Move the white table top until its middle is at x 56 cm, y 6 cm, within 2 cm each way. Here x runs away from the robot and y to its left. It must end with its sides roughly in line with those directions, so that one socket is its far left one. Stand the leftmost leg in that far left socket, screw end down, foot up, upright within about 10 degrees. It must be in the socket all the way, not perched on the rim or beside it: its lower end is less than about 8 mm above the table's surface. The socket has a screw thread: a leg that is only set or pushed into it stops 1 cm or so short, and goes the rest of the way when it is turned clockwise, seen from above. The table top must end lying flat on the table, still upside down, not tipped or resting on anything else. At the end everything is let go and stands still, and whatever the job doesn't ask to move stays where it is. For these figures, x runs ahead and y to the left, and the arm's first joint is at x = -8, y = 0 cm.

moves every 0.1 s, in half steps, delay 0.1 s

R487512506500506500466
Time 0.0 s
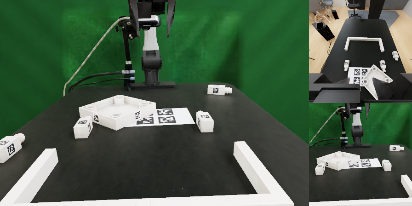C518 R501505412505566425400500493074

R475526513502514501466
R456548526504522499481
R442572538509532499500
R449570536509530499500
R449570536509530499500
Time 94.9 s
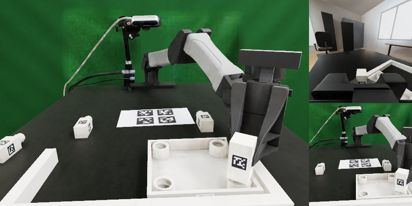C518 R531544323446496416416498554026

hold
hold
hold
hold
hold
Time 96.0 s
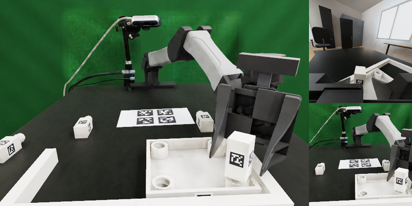C518 R530548327447500415415491552070

R524416466483442488500
R523424461483436486500
R525436460485434487500
R533446462487432488500
R541450465487430489500
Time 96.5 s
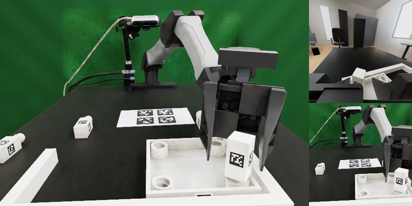C518 R529547323475504403403494525070

R545448470485428489500
R546446475485428489500
R542444480487428489500
R540444486486428491500
R538446493486428491500
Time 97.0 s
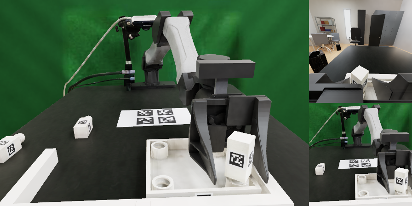C518 R531551320507506400400498493070

R537450501488428492500
R537450508488428492500
R536450512489428494500
R534450513489428494500
R532448512487428496500
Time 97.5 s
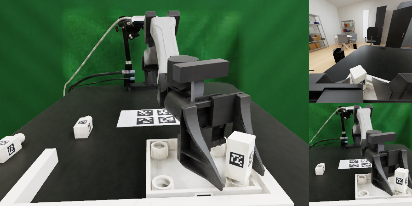C518 R532549321545507411411503455070

R529458514489428496500
R527480519492428498500
R526490523492428498500
R524492524492430499500
R521486521490446499500
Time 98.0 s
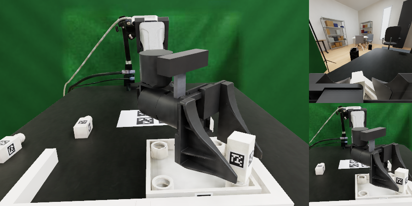C518 R534546321572505430430505429070

R517478520487464500500
R514476517487476500500
R510478509487484500500
R507476504487486500500
R505476504487488500500
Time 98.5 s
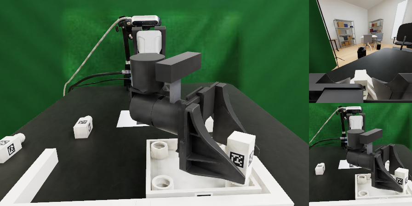C518 R536546324582504443442506418070

R503482503490492499500
R499494502494496500500
hold
R496504499
R494504498
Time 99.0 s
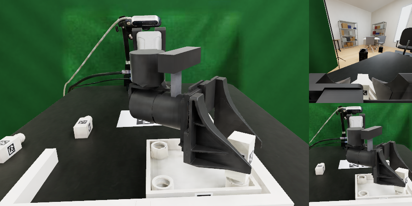C518 R537543324584502446446503416070

R497502497
R499500497
hold
hold
hold
R501498498500500500460
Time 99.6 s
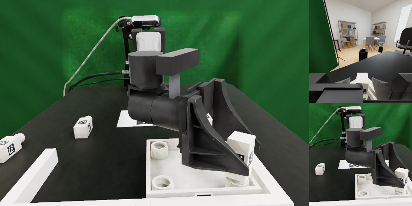C518 R536544324584502446446503416070

R501498498500500500460
R500498500500500500460
R500502500502500501480
R499504502503500499487
R500504500503500499488
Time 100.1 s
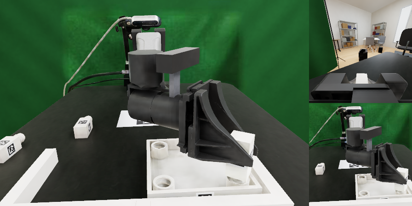C518 R536543324584501446446502416027

R500502500501500498488
R498502499500508500490
R498504499500516500490
R498504499504526499490
R499504497509534499490
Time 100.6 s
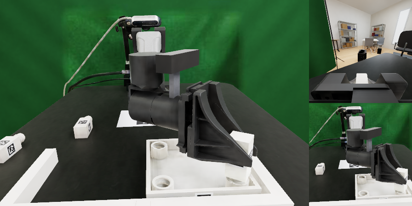C518 R536543324582500443443499418027

R495504494509544499490
R495504494509550499490
R494504494507554498490
R494506494507556498490
R493512496507558498490
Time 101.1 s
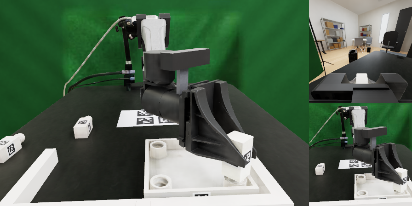C518 R535543323565500424424499435027

R492518498509560499490
R492524499509560499490
R489528501509560499490
R488532505509560499490
R487534508509558499490
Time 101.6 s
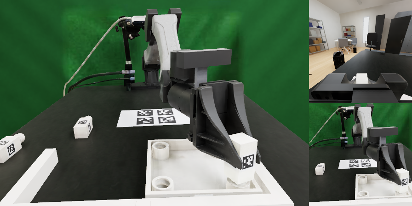C518 R534543321536498407407499464027

R486534510511558499490
R485536514511558499490
R485534514511558499490
R485534514511560499490
R486534512510560501490
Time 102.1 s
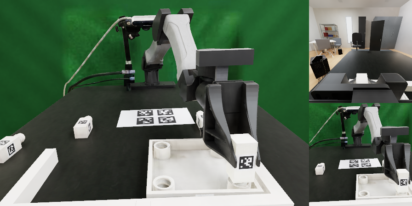C518 R533544320499499400400500501027

R486532512508560501490
R485532514506558500490
R484532516506558500490
R486524517506554500490
R488518519506550500490
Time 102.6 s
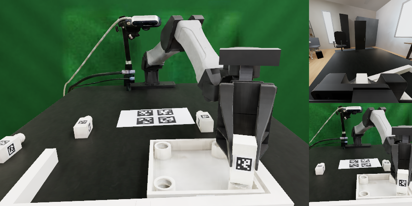C518 R531544320465500406406499535027

R488510519504542499490
R490502520503538499490
R493502517500528500490
R495502515500518500490
R498504512500510500490
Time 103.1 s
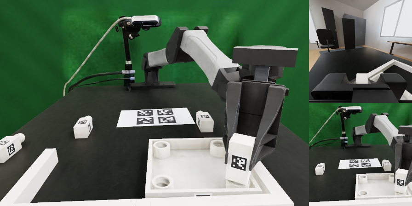C518 R529544321448501415415498552027

R501502509500506500490
R504502508
R506504506
R506502506
R509502505
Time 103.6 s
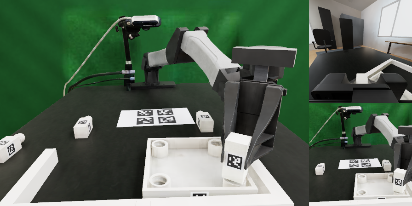C518 R529544322445501416416498555027

R508504502
R506504500
R506502500
R504502499
R504504499
R504504499
R504502499
R503502499
hold
R503476499496500499540
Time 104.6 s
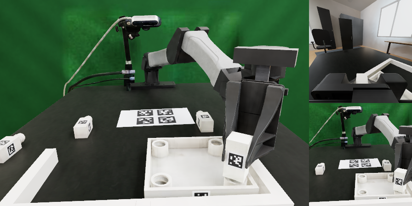C518 R529544322445501417417498555027

R503448499493500496540
R504446499493484496535
R503442499493468496513
R500444494495454496500
R503430484493448496500
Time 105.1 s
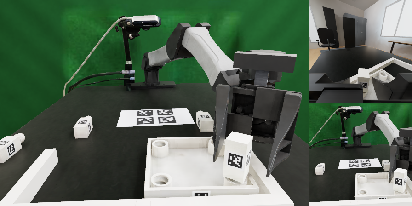C518 R532547324453503412412496547070

R497424476490446493500
R493426475490444493500
R499438477492442493500
R504446480494442494500
R511452487494440494500
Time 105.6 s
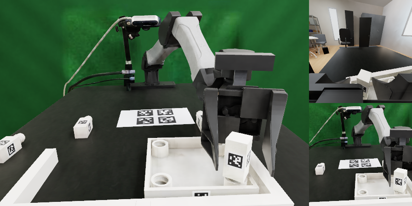C518 R532548321484505401401498516071

R511450493492440493500
R509448497492440493500
R506446500492440493500
R505442506491440495500
R505446512491440495500
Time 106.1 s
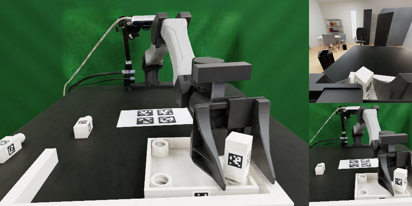C518 R534551320519506402402500481071

R502450520493438496500
R501450523495438496500
R500452527495440496500
R500450525494442498500
R500448519492456498500
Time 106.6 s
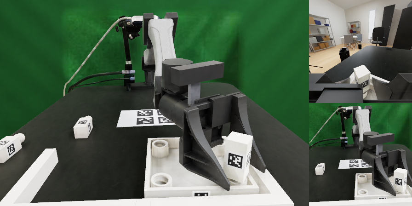C518 R534550324555505417416503445070

R498456518492454498500
R498474520496452499500
R492480518496446499500
R486484519497444501500
R484484516497460501500
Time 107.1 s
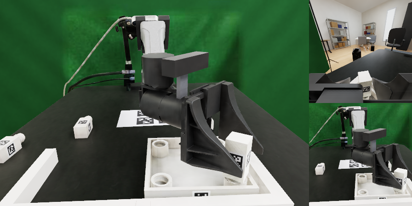C518 R536546325575503434434503425070

R487480515494474500500
R490478512494486500500
R490480505496492501500
R485480501
R484480497
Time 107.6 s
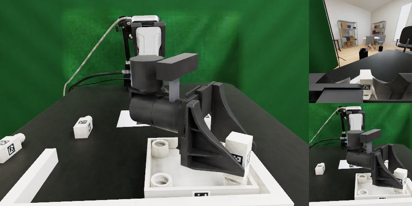C518 R537546328584502446446504416070

R482484496
R483486495
R487492496
R494492498
R500494500
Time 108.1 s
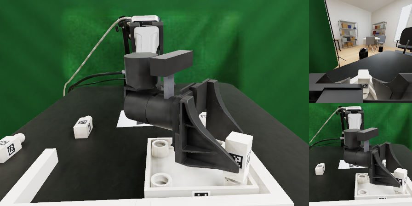C518 R534545327584502446446503416070

R504496501
R504496501
R504496501
R504496501
R504496501
R504496501
R502496501
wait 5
R500498500500502500460
R500496500500502500460
R500496500500502500460
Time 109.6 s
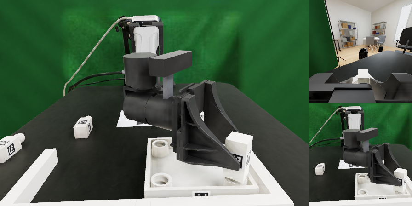C518 R534546327584502446446503416033

R499490497498500499481
R499488497498500499487
R501488498498500499488
R501488498498500499488
R499490496498514499490
R501490492498526499490
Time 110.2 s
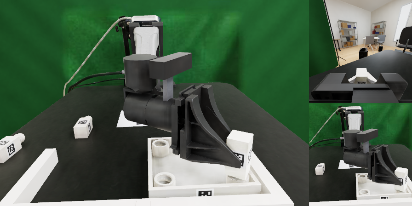C518 R534546327583502445445503417027

R502494488500540500490
R505496485501548498490
R505496483501554498490
R502496480501556498490
R497500478501558498490
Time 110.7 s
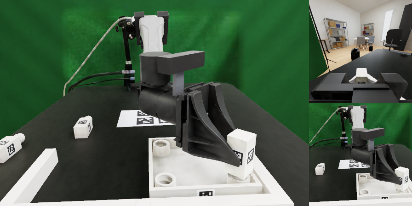C518 R534546327568502427427501432027

R492504479501560498490
R490510480501560498490
R488516484503560499490
R487520488503560499490
R487522489503560499490
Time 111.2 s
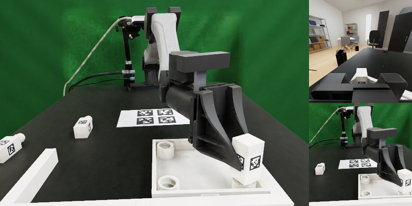C518 R535546323537502407407499463027

R485522493503560499490
R485520495503560497490
R486520498503560497490
R485520495503560499490
R485520493501560498490
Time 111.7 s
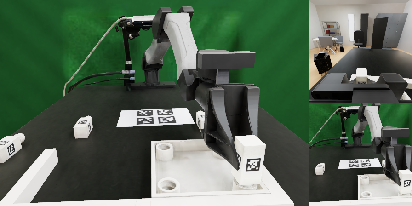C518 R535546323506502400400499494027

R485528493501560498490
R485532495501560498490
R485528495499558497490
R485520495499552497490
R485512495497546497490
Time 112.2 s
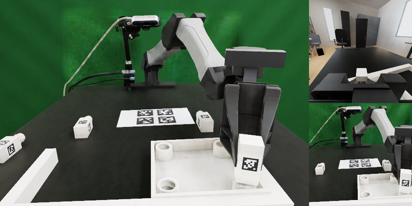C518 R534546322470503405405496530027

R489504496497536497490
R490498497495532496490
R492498498495522496490
R492502498493514496490
R495510496495506496490
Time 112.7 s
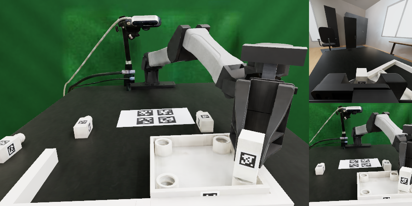C518 R533543322451503413413495549027

R499520496
R501524496
R501526496
R501524496
R501522496
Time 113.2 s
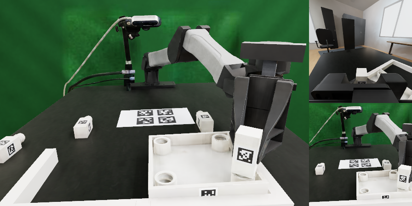C518 R533543322448501415415497552027

R503516497
R503508497
R501500496
R501498496
R501496496
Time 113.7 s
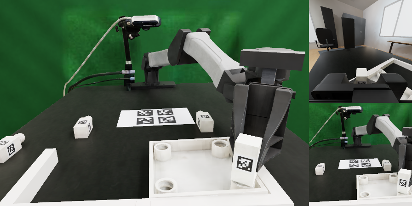C518 R533546322448502415414497552027

R501496496
R501498496
R501496496
R501498496
R501496496
R501496496
R501496496
R501470496494498498540
R502442494491498495540
R501444496493482496535
R496452501496470499513
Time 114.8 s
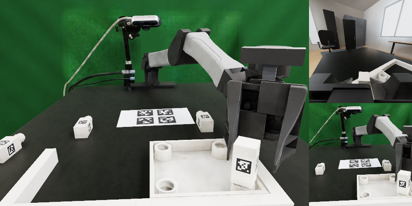C518 R534543321451500413413500549064

R494464500502460501500
R494472498503456503500
R501482496503452503500
R509492497503448503500
R515500499505446504500
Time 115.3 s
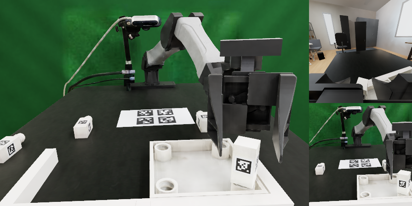C518 R533541319479499402402502521070

R516502501504446501500
R515500505504446501500
R515498507503446503500
R515496511501446503500
R517496514501446503500
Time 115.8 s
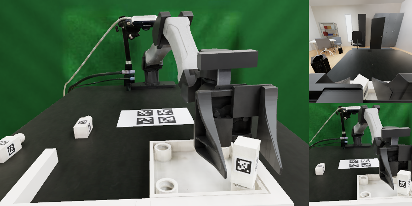C518 R533545317510501400400502491070

R515500519501446503500
R516506522503446503500
R515506526503446503500
R512508527505444504500
R515506526505444504500
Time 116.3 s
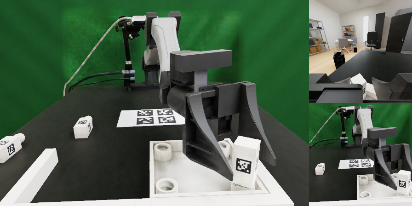C518 R534544318542500409409502458070

R513510525503444503500
R512524527505446504500
R514542530509446505500
R512546527509446505500
R511538525505448504500
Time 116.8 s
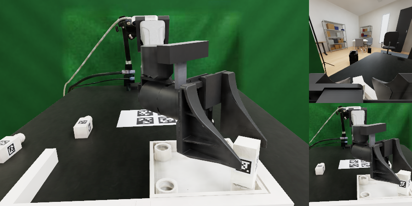C518 R535540321571499430430501429070

R510530520503464503500
R507526517503480503500
R506524513503492503500
R505526506
R502526501506502502500
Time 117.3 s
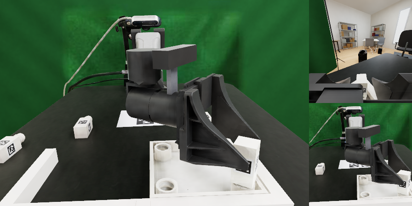C518 R536541323584499445446501416070

R501528498506504502500
R499526497506504502500
R501524498504504501500
R501522498
R500520500
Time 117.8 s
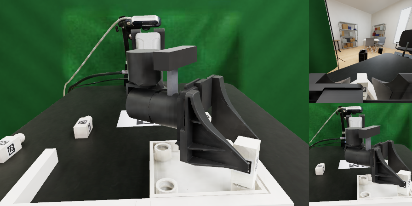C518 R536542324584500446446501416070

R498516499
R499510497
R499500497
hold
R500496500
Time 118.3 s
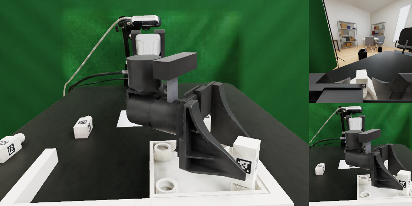C518 R535545324583501445445503417070

R500494500
hold
hold
hold
R502496501500500500460
R500498500500500500460
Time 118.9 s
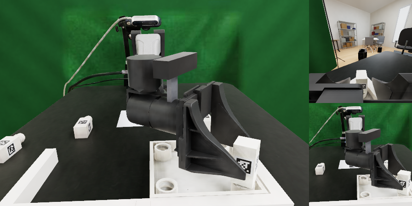C518 R535545323583501444444502417063

R500498500500500500460
R500496500500500500480
R500496500500498500487
R500496500500498500488
R502496501500498500488
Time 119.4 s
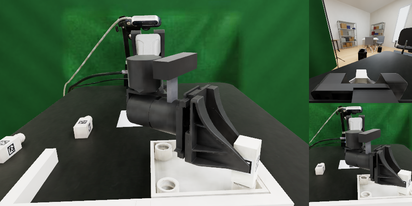C518 R535545323583501444444503417027

R503494499500508500490
R501494496500516500490
R497496495500526500490
R498496493502534501490
R496496492504544501490
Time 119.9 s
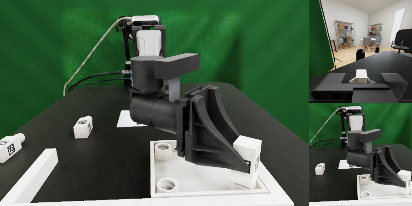C518 R535545323578500437437501422027

R497496491504550499490
R495498490504554499490
R495498490503556499490
R493504489504558501490
R492508491504560501490
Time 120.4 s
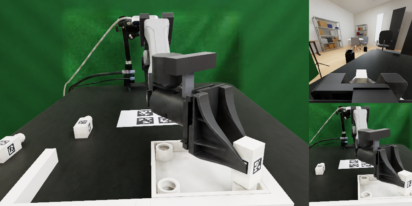C518 R535546322556501417417501444027

R490512491502560501490
R490518493502562501490
R488520492504564501490
R485522495504566499490
R484522499504566499490
